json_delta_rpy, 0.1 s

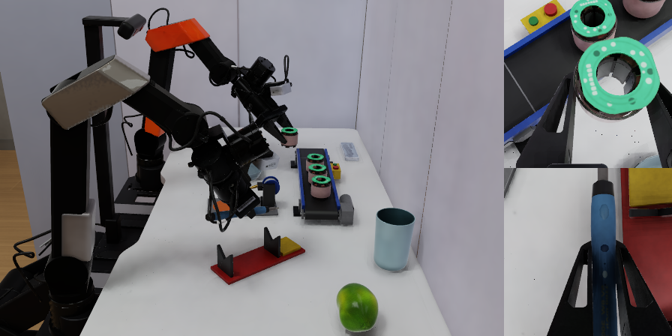R 317 -200 91, 34 48 -81, 56 -79 -23, 15. L 405 169 116, 65 -48 -59, -59 -80 0, 44. Camera 354 -1099 573, -3 92 -40, 100 4 0

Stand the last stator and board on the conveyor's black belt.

{"right": {"position": {"x": 2.7, "y": -4.2, "z": -0.7}, "rotation": {"roll": -0.7, "pitch": -2.5, "yaw": 0.1}, "grip": 0.00}, "left": {"position": {"x": 10.6, "y": 7.0, "z": -4.3}, "rotation": {"roll": 0.3, "pitch": 0.1, "yaw": 2.8}, "grip": 0.35}}
